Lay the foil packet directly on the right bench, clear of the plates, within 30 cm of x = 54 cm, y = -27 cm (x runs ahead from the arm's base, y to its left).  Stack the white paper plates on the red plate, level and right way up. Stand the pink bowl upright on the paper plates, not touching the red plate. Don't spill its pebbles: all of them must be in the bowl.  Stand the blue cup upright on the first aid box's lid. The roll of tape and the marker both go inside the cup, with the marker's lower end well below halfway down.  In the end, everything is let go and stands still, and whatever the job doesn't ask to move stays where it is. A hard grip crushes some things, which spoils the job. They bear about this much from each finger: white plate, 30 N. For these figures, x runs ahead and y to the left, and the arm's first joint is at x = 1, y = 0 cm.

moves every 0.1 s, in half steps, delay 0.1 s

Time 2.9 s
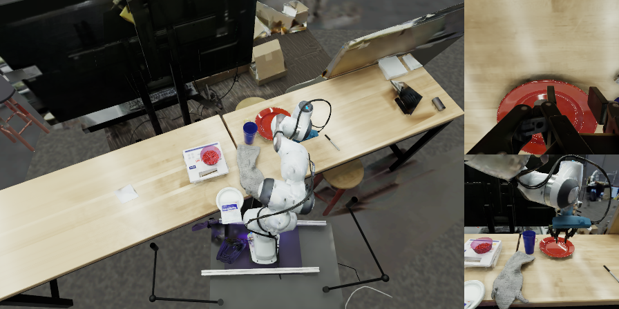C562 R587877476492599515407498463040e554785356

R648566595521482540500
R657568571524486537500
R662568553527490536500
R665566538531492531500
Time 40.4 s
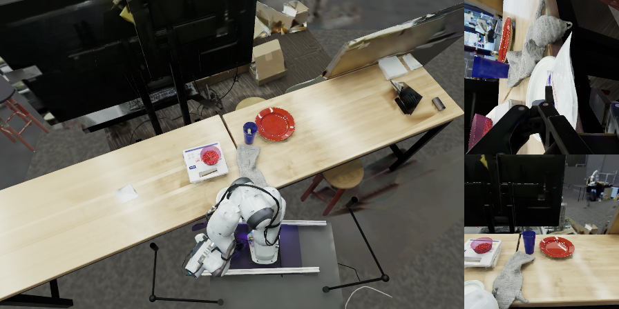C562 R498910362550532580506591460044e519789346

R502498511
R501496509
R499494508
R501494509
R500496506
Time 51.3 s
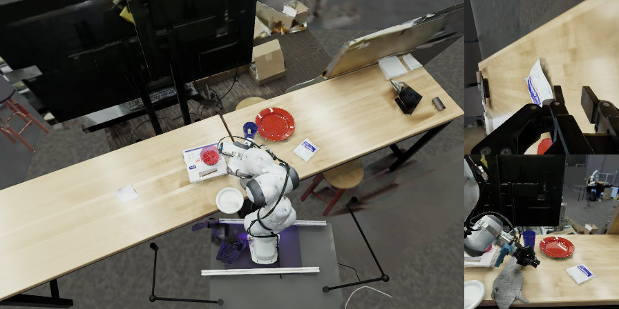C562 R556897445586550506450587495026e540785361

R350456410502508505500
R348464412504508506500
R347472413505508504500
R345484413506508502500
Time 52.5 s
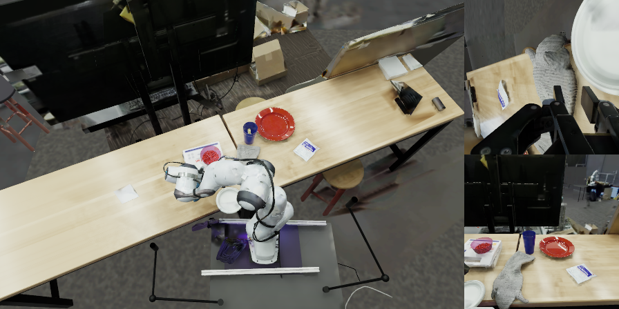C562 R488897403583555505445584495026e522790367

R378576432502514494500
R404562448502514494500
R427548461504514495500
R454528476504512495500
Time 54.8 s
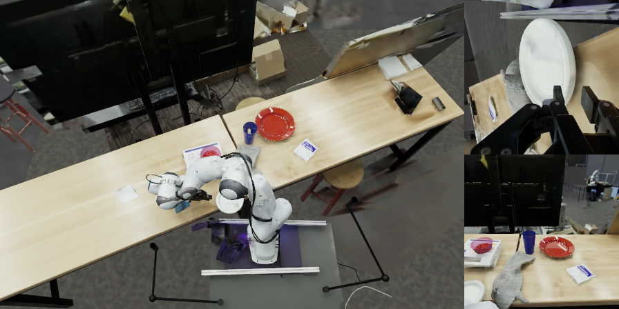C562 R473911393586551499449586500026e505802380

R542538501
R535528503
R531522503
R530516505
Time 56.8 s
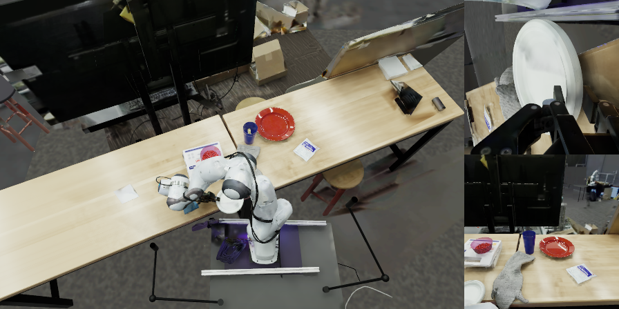C562 R482917393585553498447585502026e509799379

R501506503
R501506503
R501506503
R501506503
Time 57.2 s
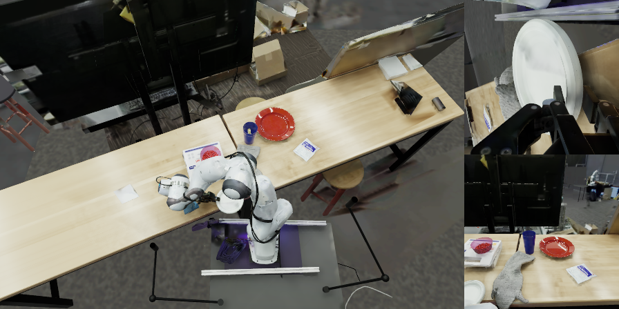C562 R482917393585553499447585502026e509799379

R501506503
R501506503
R501506503497498501491
R501506503497498501491
R501504503498498499493
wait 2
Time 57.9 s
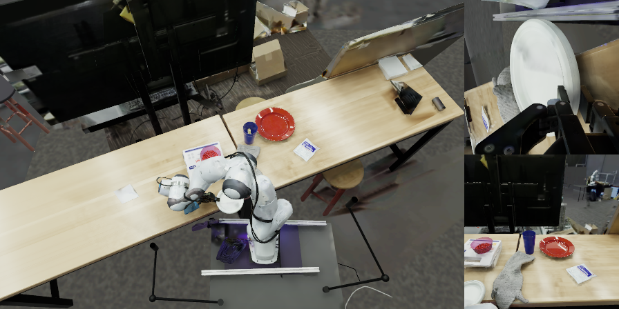C562 R482918393585553499447585501017e509799379

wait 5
R501488503
R501474503
R501452503
R499430502
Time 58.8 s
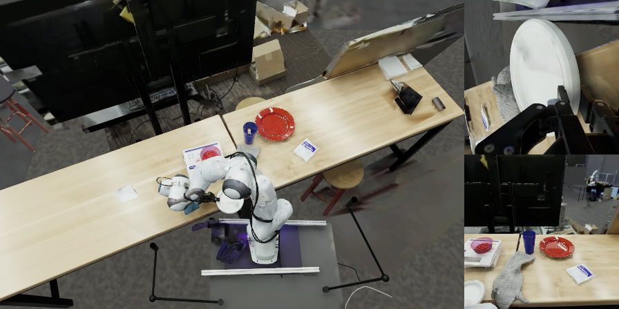C562 R482918393585553499447585500017e510798378

R499422502
R499420497
R498438493
R499454491
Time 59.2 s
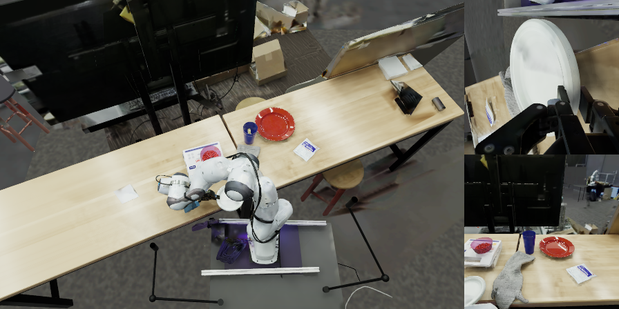C562 R482911395584554501446584500017e512796376

R501466487
R501472485497506497500
R501474485497506497500
R499474485497506497500
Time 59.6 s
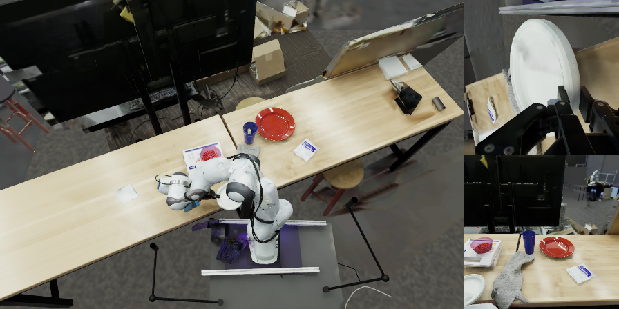C562 R483910395585553501447585501017e513795375

R498476489
R494482493
R493488497
R494494500
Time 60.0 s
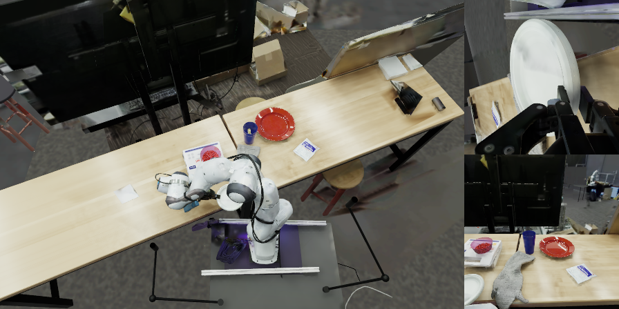C562 R483907393585553499447585501017e514795374

R496500500
hold
R498504499
R500504500
R500504500
R500504500
R500504500
R500504500
R500504500
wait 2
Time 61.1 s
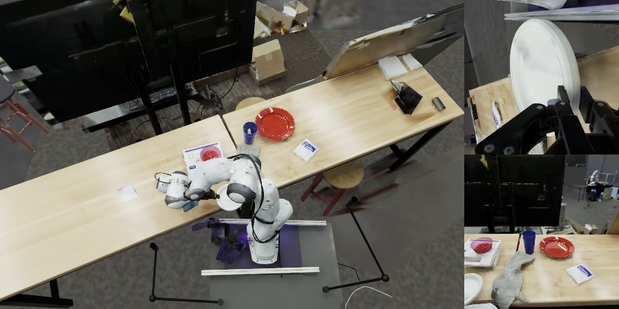C562 R483907393585553498447585501017e514795374

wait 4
R504488512
R513476522501502503500
R529450547501506503500
R546426569501508503500
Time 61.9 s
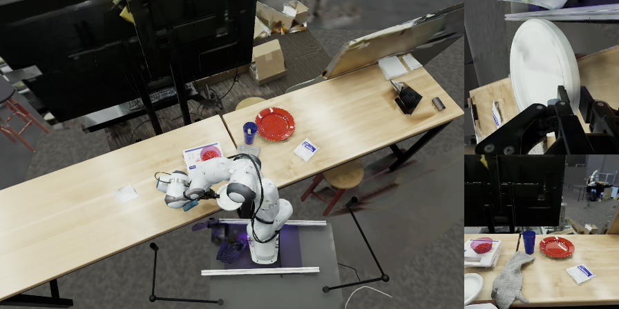C562 R483906395585552497448585501017e515794374

R566400596502512505500
R579384614502514507500
R588380628503512508500
R590382633504510506500
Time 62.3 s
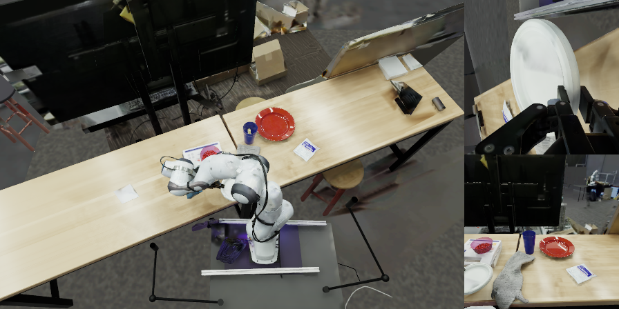C562 R492892409584554490446584505017e522791371

R593396638505510504500
R590408639503510503500
R590424646503508503500
R588434650501508503500
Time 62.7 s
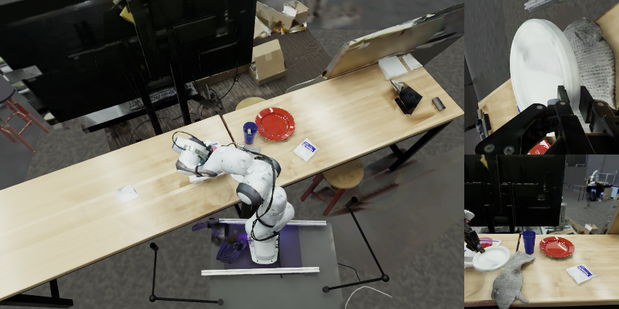C562 R505877430581557486444582510017e529788370

R589446654501508503500
R587454660501506503500
R583468664499506502500
R580480670
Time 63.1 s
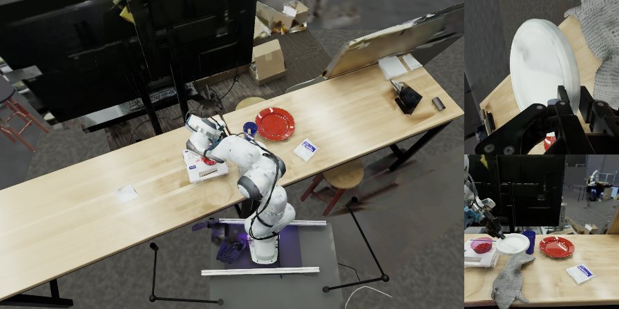C562 R519869452579559482443581514017e531790376

R579492674499502502500
R578502678501502503500
R576512681
R577520684500500504500
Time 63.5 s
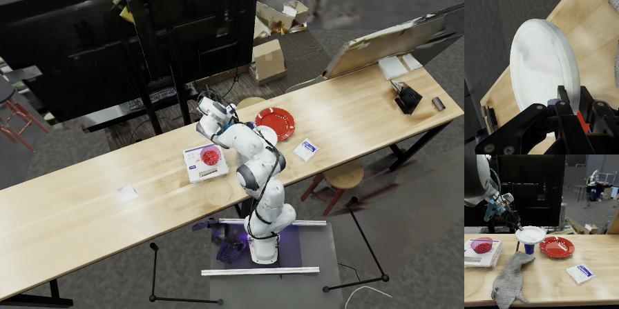C562 R531867475578560480442580515017e531795388

R577534684500498504500
R578544682502496507500
R576564677502496505500
R575580674502496505500
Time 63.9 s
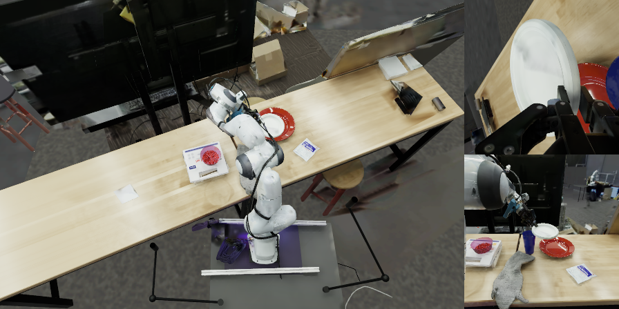C562 R543872498576562480440578516017e531806403

R564608657502496505500
R554630643502496505500
R540648618500498504500
R530654599500498504500
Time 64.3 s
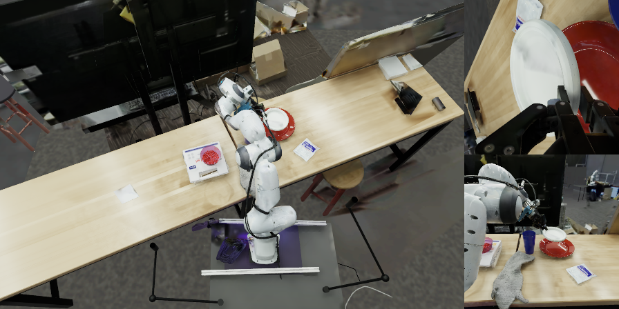C562 R552889516574564480438577516017e531821416

R520636572
R512616552
R510578536
R508550529
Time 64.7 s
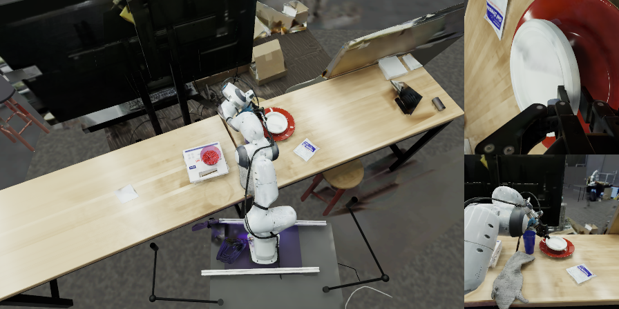C562 R553909522573565479437576514017e531834424

R508524524506500500500
R509510521508500501500
R510506519506500500500
R509506516506500500500
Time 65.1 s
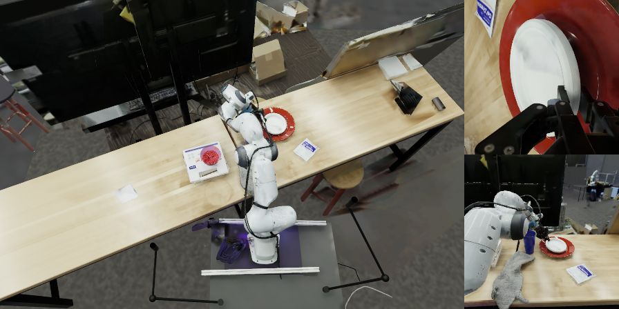C562 R553911524573565480436576514017e531837425

R509506514
R510508512
R510508512
R509506510
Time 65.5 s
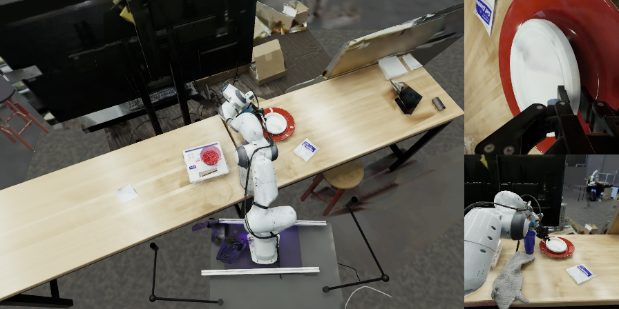C562 R554911525573566481436575515017e531838425

R506504507
hold
hold
R496498499
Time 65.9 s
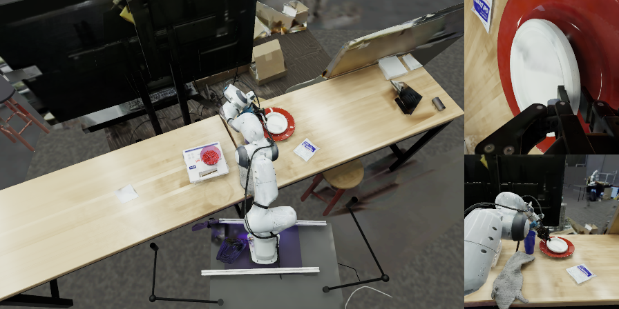C562 R555912526573565481437576516017e531838426

R496498499
R496498499
hold
hold
hold
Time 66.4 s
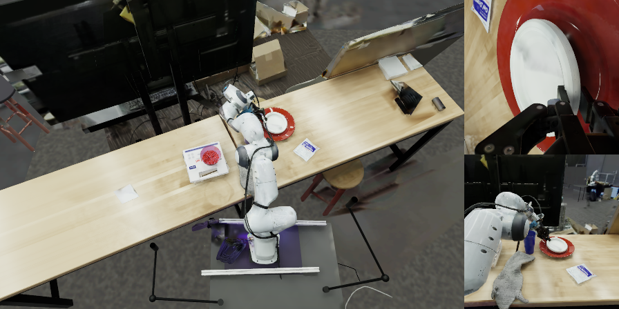C562 R554912526573566482436575516017e531838426

hold
hold
R501498498500500500507
R501498498500500500507
R501498498500500500506
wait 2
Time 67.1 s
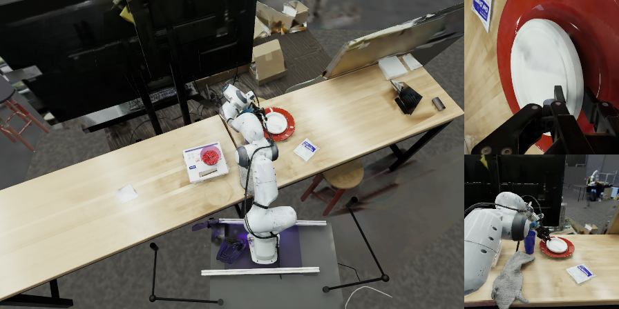C562 R554912526573566482436575516024e531838425

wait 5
R487488499
R475476503
R464440505
R455406506
R434380483500500504500
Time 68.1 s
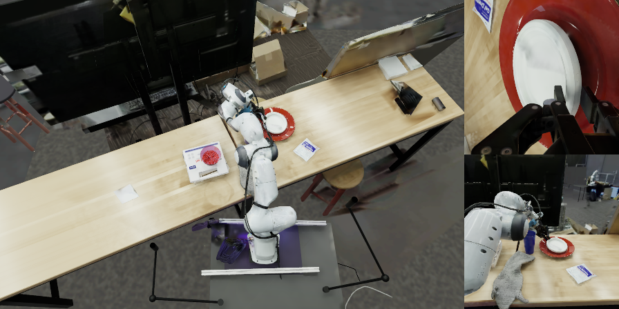C562 R551906526573566482437575518024e530837425

R414370461499500513500
R395374434499502519500
R384380413500504523500
R379396398501504526500
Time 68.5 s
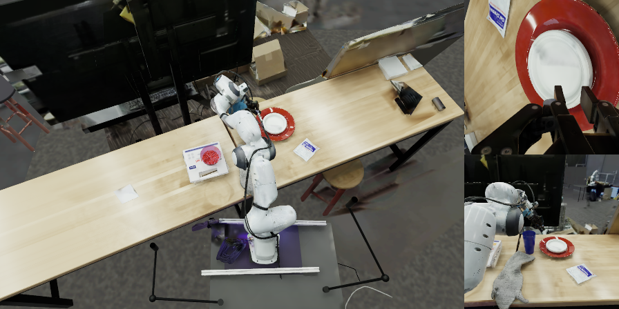C562 R537887522569571484432570520024e527829420

R376410388503506525500
R371432378503508525500
R369448373501508524500
R367470367501508524500
